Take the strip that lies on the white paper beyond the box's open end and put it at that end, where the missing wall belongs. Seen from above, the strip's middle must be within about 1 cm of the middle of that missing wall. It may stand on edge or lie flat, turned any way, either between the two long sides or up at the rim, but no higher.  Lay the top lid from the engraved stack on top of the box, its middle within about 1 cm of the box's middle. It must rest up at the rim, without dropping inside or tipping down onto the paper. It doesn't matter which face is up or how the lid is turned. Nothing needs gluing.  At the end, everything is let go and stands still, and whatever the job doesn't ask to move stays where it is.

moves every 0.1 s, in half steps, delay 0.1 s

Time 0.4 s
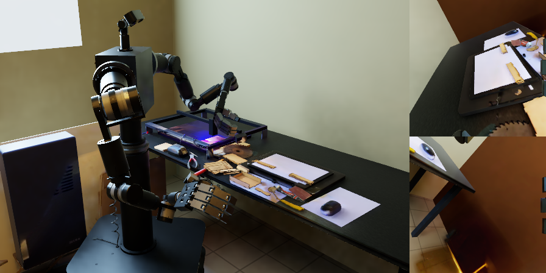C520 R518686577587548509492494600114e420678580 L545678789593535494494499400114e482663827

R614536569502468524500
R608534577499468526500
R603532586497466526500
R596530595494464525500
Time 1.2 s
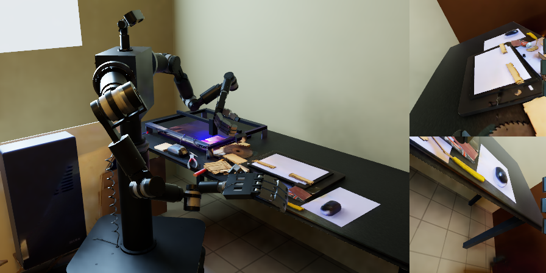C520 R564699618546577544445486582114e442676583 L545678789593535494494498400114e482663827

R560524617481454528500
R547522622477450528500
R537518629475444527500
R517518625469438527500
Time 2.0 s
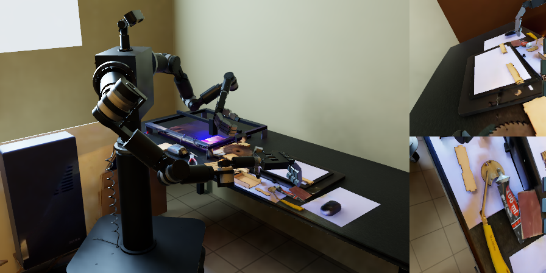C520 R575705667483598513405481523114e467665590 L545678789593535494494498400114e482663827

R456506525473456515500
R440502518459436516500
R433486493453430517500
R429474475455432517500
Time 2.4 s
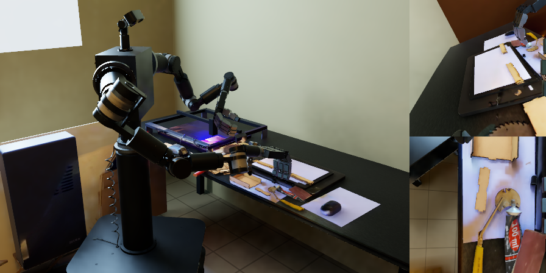C520 R563704674473595482405471490114e473659598 L545678789593535494494498400114e482663827

R461486474473462509500
R493498489492490503500
R501506494
R500506496
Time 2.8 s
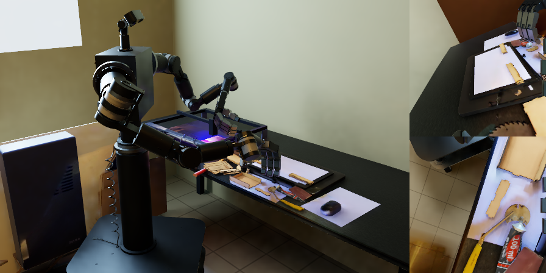C520 R557701671476589461411464473114e481652598 L545678789593535494494498400114e482663827

R500504496
R500504496
R500504496
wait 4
R498520498500502500485
R498540498500504500485
R496550496500506500488
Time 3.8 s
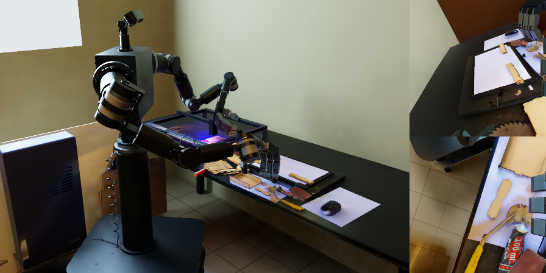C520 R557702671475589461411463473096e481652598 L545678789593535494494498400114e482663827

R496548496502506500484
R494550499502504502489
R494548499500506502484
R496536500
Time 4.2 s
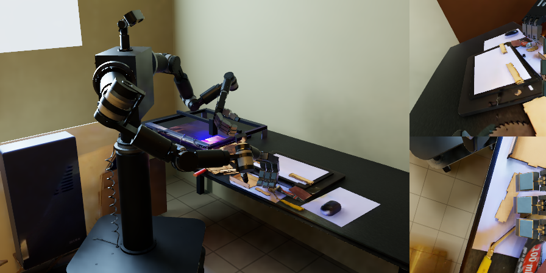C520 R556715669473589462410463477068e478655598 L545678789593535494494498400114e482663827

R500524500
R500516502
R498514502
R498510500
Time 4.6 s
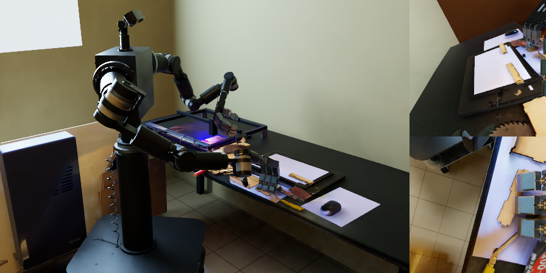C520 R557719669473589463409463478068e477656599 L545678789593535494494498400114e482663827

R498504500
R497502506500518500500
R493502511500536500500
R491506509498540498500
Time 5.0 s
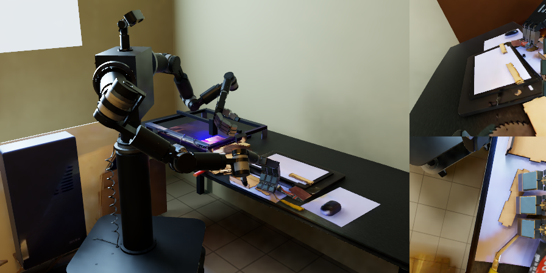C520 R556719671470589466409463484069e475657599 L545678789593535494494498400114e482663827

R493506509496540498500
R497506508496540496500
R497506508496542496500
R497506510496542498500
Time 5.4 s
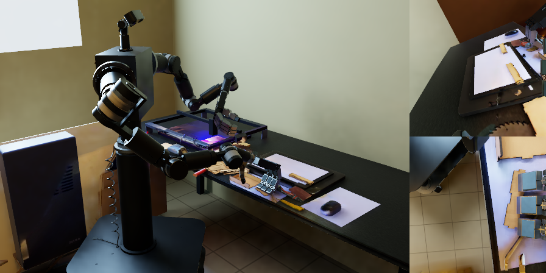C520 R555719674460589478408462513069e467663602 L545678789593535494494498400114e482663827

R497504510496540498500
R497504512496540500500
R497504512496540500500
R501502512494540501500
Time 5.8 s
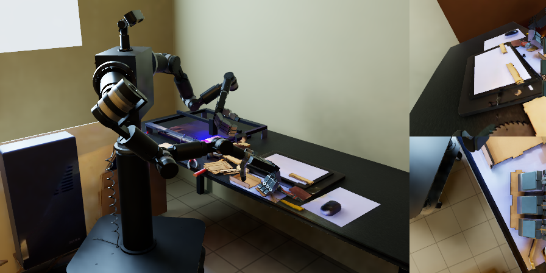C520 R555719677455589494419462544069e457660620 L545678789593535494494498400114e482663827

R503502512494542501500
R505500510494540499500
R505500510496540498500
R509498507496542500500
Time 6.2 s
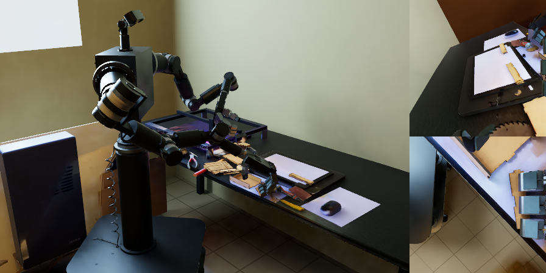C520 R556720680455589508437462568069e460649632 L545678789593535494494498400114e482663827

R508496503498540500500
R508492497498520498500
R510492495494508501500
R502500504
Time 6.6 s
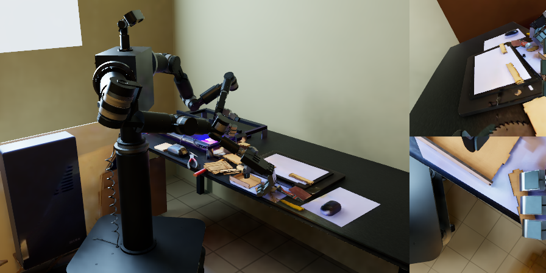C520 R556720682457589518452461579069e469632640 L545678789593535494494498400114e482663827

R500500504
R500492504
R500482502e505514489
R500464498498482500500e515598406
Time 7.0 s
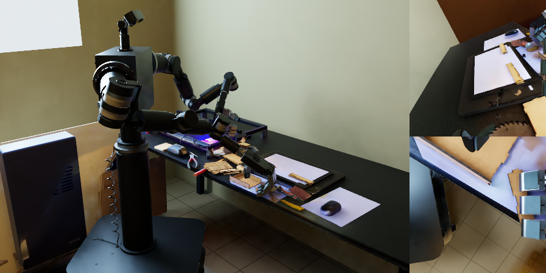C520 R556719681457588517454462580069e470635638 L545678789593535494494498400114e482663827

R499452494500462500500
R495468472498448500500e510614358
R495484472500442500500e507580375
R492498483502444502500
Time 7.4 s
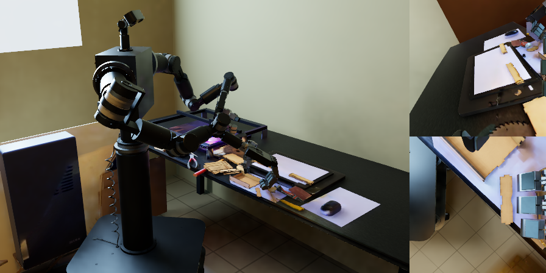C520 R557711679454589503434463565069e472652619 L545678789593535494494498400114e482663827

R489500489502444502500
R490500499500466502500
R489504507502490502500
R489504511
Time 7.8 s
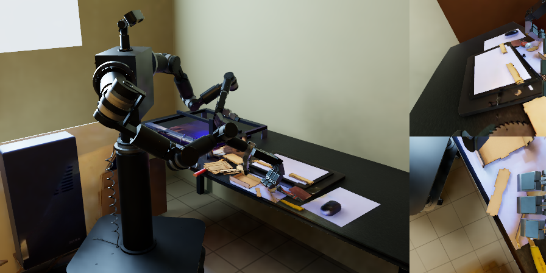C520 R558710675455589491418463544069e474658603 L545678789593535494494498400114e482663827

R487506511
R487504511
R487504511
R493502507
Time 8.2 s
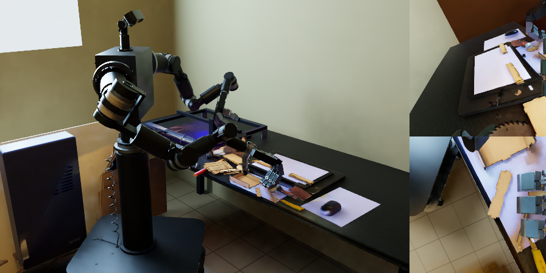C520 R557711676455589491418463543069e474658603 L545678789593535494494498400114e482663827

R496502504
R498502502
hold
hold
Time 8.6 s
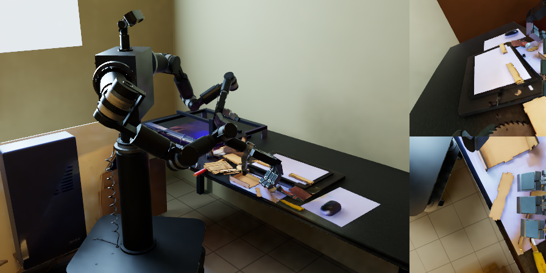C520 R557711676455589491418463543069e474658603 L545678789593535494494498400114e482663827

hold
R484524498498484500500
R467550493498468502500
R477546492500480502500
R495528494
R500518500
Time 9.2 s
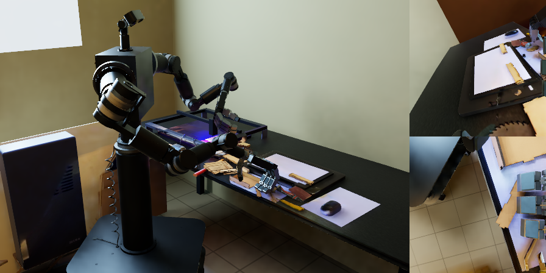C520 R552718676456588483413463531069e472660598 L545678789593535494494498400114e482663827

R500516500
R500508500
R500504500
R500504502500516502500
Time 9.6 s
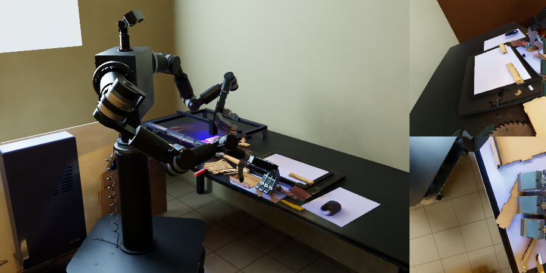C520 R553719676457589484412463531069e472660599 L545678789593535494494498400114e482663827

R502502504500532500500
R502502504498538500500
R504502504496538500500
R504502504496536500500
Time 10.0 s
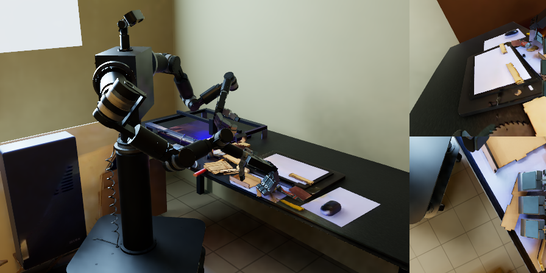C520 R554720678454589496422462549069e469659608 L545678789593535494494498400114e482663827

R505500506498536500500
R506500503498536498500
R508500503498536498500
R510500503496536500500
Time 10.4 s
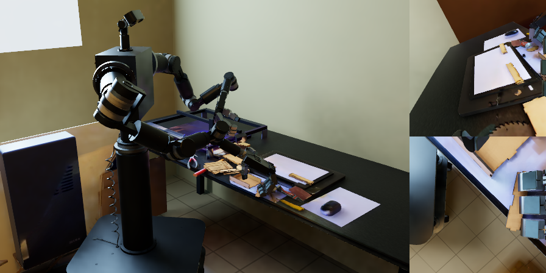C520 R555720679455589509438462569069e469653621 L545678789593535494494498400114e482663827

R508500503498536500500
R506496499498520500500
R500494500e500474522
R500490498
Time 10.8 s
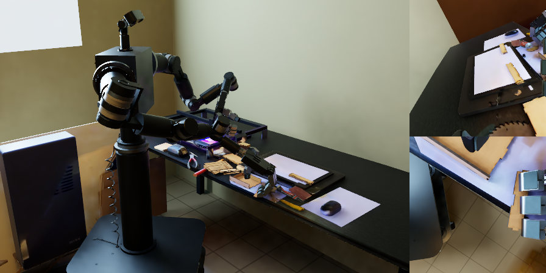C520 R557720680457589517453462580069e470641634 L545678789593535494494498400114e482663827

R500482500
R499474486497488490500
R500464476494474479500
R496490460491468471500e472604384
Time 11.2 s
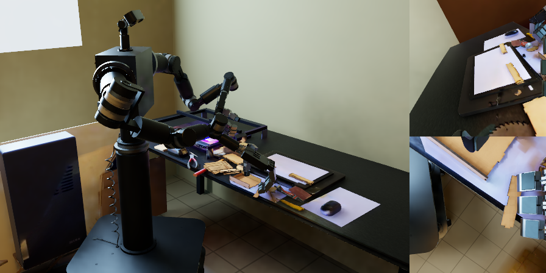C520 R557715679460591512445466577069e467648628 L545678789593535494494498400114e482663827

R496508456489462467500e476586378
R494514456487458467500
R497512454489460467500
R498512456489460467500
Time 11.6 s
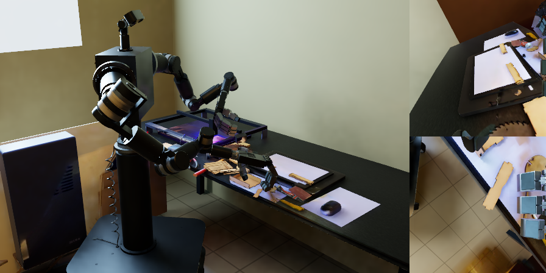C520 R556714671482598496421488559069e462666604 L545678789593535494494498400114e482663827

R497512454487458467500
R499508472490476481500
R501506486495494494500e487506487
Re488504505
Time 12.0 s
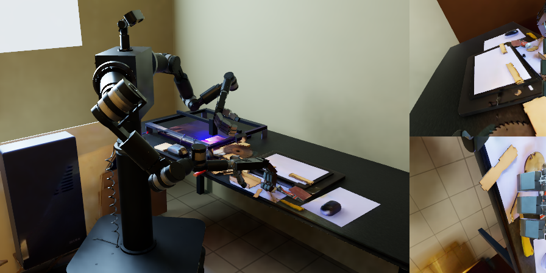C520 R556716663502599488409507541069e458671586 L545678789593535494494498400114e482663827

hold
hold
hold
hold
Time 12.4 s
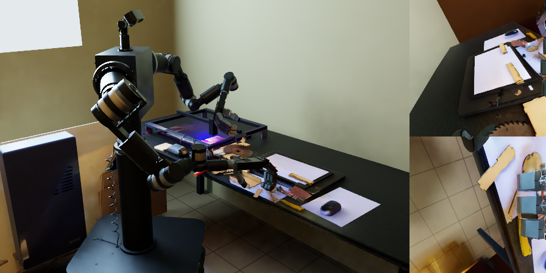C520 R556716664502599488409507541069e458671589 L545678789593535494494498400114e482663827

R500502520504518520500
R500502542510536537500
R498498561516542543500
R498500559514542543500
R500498556512542543500
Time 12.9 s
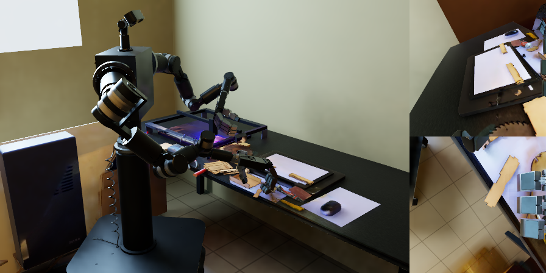C520 R556717670479598495420486559069e461667604 L545678789593535494494498400114e482663827

R500496556512540543500
R500502536509522525500
R500510516503504506500
R500518502
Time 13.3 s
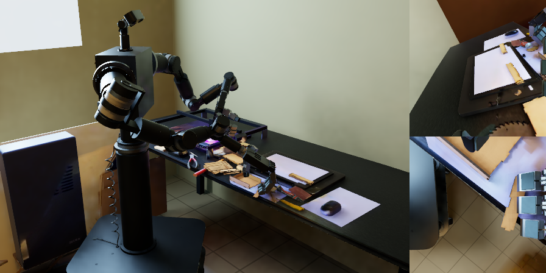C520 R556718680454588511444462574069e469648627 L545678789593535494494498400114e482663827

R498516500
R500508500
hold
R500502496500508500500
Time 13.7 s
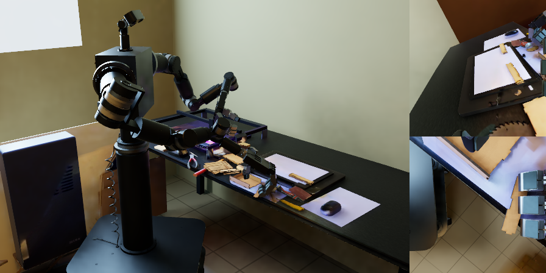C520 R557720680455589511444462574068e469647628 L545678789593535494494498400114e482663827

R499502494500514500500
R499500494498516500500
R501500494498516500500
R500498496498508500500
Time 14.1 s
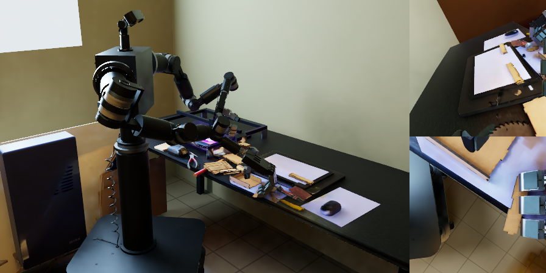C520 R557720680457589517452461579069e470643632 L545678789593535494494498400114e482663827

hold
R498492498
R500482498
R501472486497488490500
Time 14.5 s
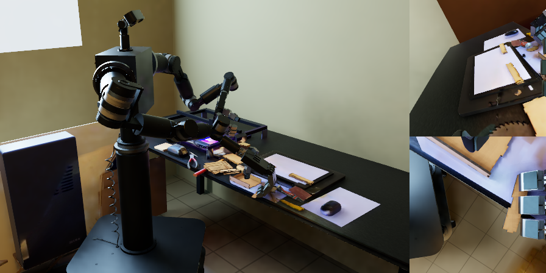C520 R556719679456588516454462580069e469643632 L545678789593535494494498400114e482663827

R500464476494474479500
R496488462491466471500
R496510456489462469500
R496516456489460469500
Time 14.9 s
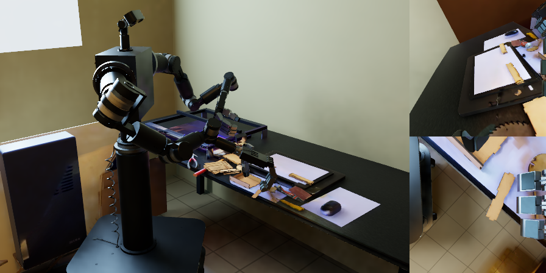C520 R557713675467594506437473573069e465657619 L545678789593535494494498400114e482663827

R498512458489458467500
R498512458486458465500
R498512456486460465500
R499508470492476481500
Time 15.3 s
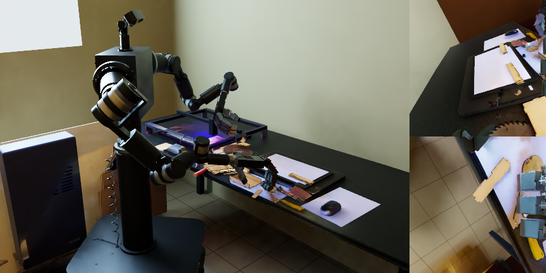C520 R556715667492599492414497551069e459670595 L545678789593535494494498400114e482663827

R501504486496494496500
hold
hold
hold
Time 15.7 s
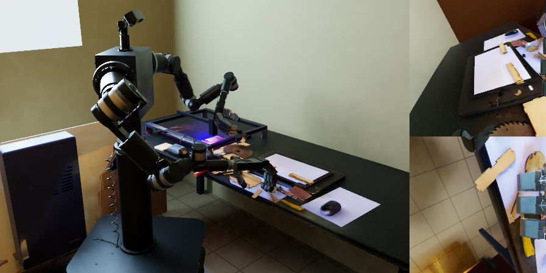C520 R556717663501599488409506542069e457671587 L545678789593535494494498400114e482663827

hold
R506508483500506498480
R514514464500514498480
R513532469500514498492
R508550479500508500487
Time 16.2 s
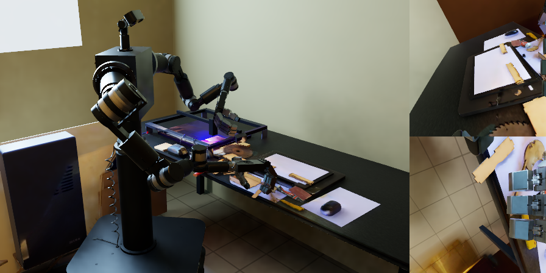C520 R558717660502599488411507546050e457671587 L545678789593535494494498400114e482663827

R503532490e486504520
R502508498e487504513
hold
hold
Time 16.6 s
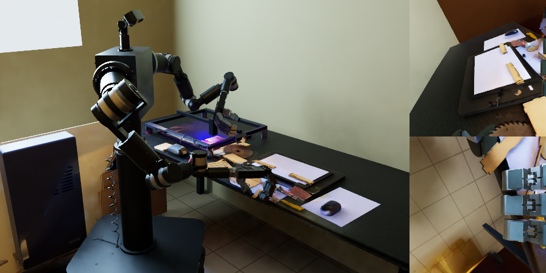C520 R559724657501599488413506549036e455672590 L545678789593535494494498400114e482663827

hold
hold
R500508496
R501518492500502498500
R501522494
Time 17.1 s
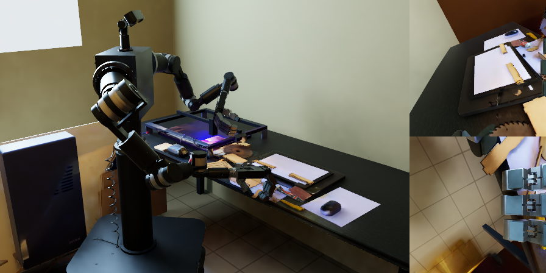C520 R558725657501599489413506549036e455672591 L545678789593535494494498400114e482663827

R500518498
R500512500
R500510500e487502513
R500506500e487504511
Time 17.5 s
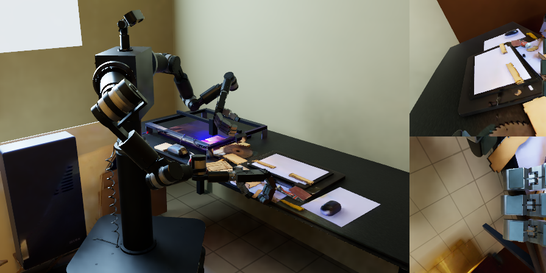C520 R559728657502599489414507550036e455672592 L545678789593535494494498400114e482663827

hold
hold
hold
R498500500
R496502498
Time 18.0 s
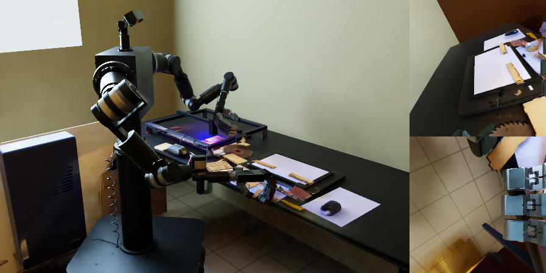C520 R559728657502599488414508550036e454672593 L545678789593535494494498400114e482663827

R498502498
hold
hold
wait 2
R500500500500500500490
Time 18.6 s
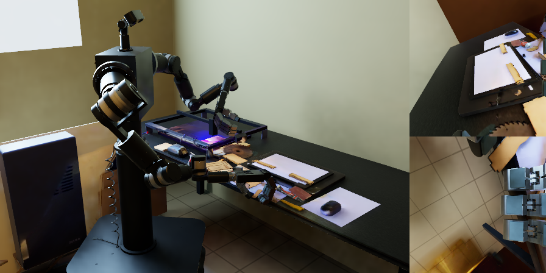C520 R559728657502599488414508550036e453672593 L545678789593535494494498400114e482663827

R500500500500500500490
hold
hold
hold
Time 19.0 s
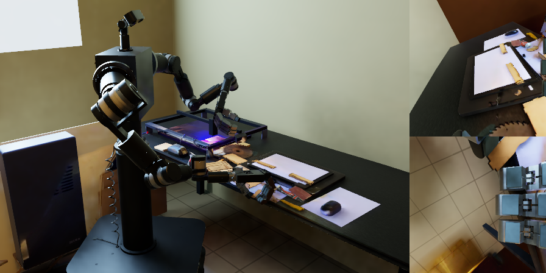C520 R559728657502599489414507550026e453672593 L545678789593535494494498400114e482663827

hold
hold
R500500500500500500493
R500500500500500500493
hold
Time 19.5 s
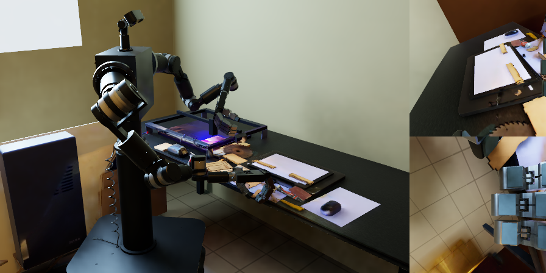C520 R559728657502599489414507550019e453672593 L545678789593535494494498400114e482663827

hold
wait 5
R500494500
R500486500
R498480500
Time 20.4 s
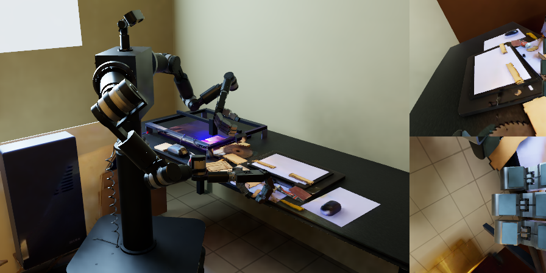C520 R558728657502599488414507550019e453672593 L545678789593535494494498400114e482663827

R500476500
R500486500
hold
hold
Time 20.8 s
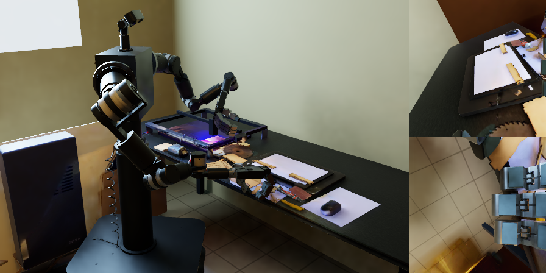C520 R558724657502599488413507550019e453672592 L545678789593535494494498400114e482663827

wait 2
R511482513487488513500
R522466522477476527500
R519468526494484519500
R515470531494480519500
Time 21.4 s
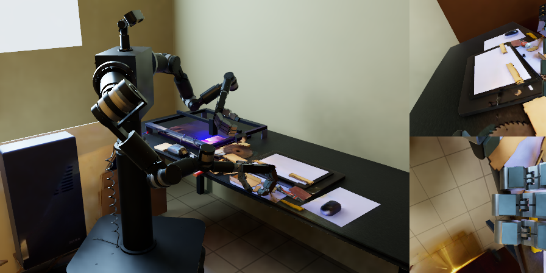C520 R560722658494597477409504542019e456671592 L545678789593535494494498400114e482663827

R520468534480470524500
R519470552486462522500
R514480561489458515500
R509490565493456511500
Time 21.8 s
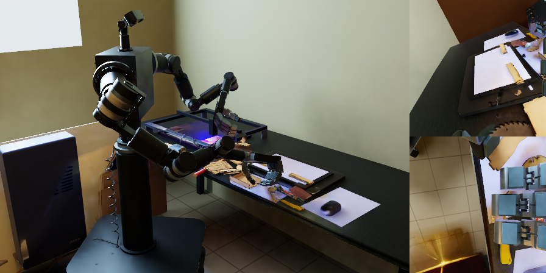C520 R563716668488592462402494517019e474661590 L545678789593535494494498400114e482663827

R506496564495454507500e571430509
R502506540498474504500e530468515
R496514522504494504500
R495518509
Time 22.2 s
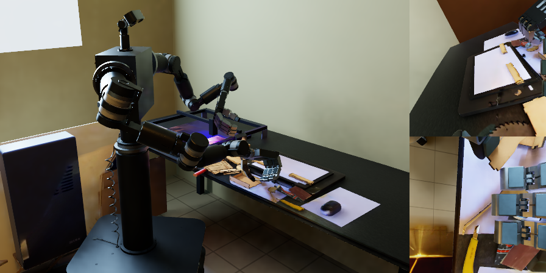C520 R564716676494590456401490494019e485651591 L545678789593535494494498400114e482663827

R495518507
R496512504e482516516
R498508502e481518514
R496506504
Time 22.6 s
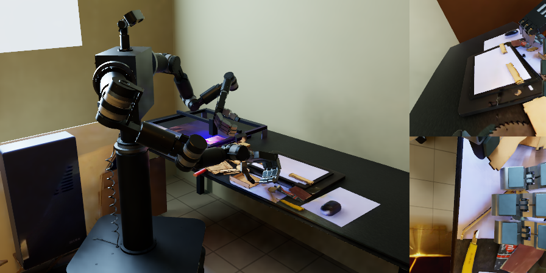C520 R564720677494589455401491493019e483653593 L545678789593535494494498400114e482663827

R498502502
hold
hold
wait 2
R500500500500500500511 L486510463493478515500
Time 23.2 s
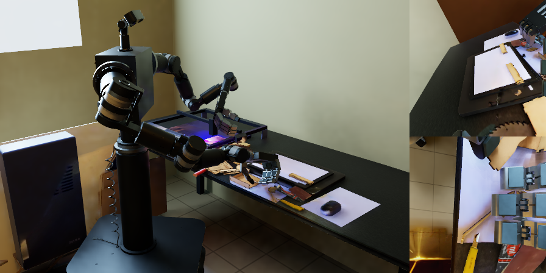C520 R564720678493590456401490494019e482654594 L545678789593535494494498400114e481663826

R500500500500500500511 L470522427485458532500
R500502500500500500511 L464522407481452534495e449548431
R500500500500500500508e487512509 L464522407481450534495e441542432
R502472476500502500500e479522488 L465524411481452534500
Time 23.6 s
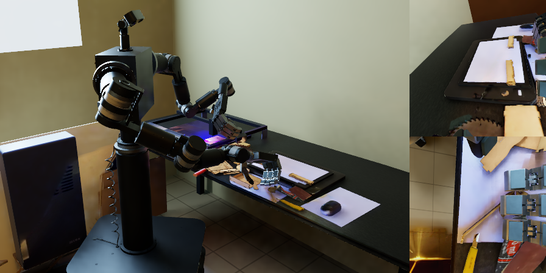C520 R564720677494590456401490494038e481654593 L539682775582555516525491404109e474671814

R500448456502506504500 L465524411482452536500
R497450432502514504500 L465526409484450536496
R484460423505522506500 L465528409484450536500
R477474414505526506500 L463548415485458530500
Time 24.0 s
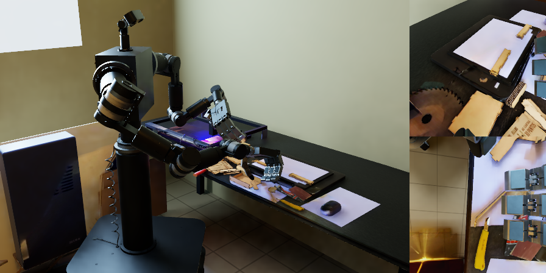C520 R562710669489591459401488500038e476659588 L531688756554577533560491421105e460677795

R475476414505526506500 L462566419488464525500
R473476414503528506500 L463588437494478517494
R473476414503528506500 L469602455496494504494
R473476416505526508500 L480564478
